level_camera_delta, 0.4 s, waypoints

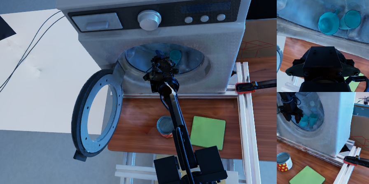R -84 639 317, -16 94 29, 98 12 18, 33. Camera 824, -21 90 39, 97 23 0

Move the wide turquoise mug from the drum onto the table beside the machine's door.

R489501547526496513499
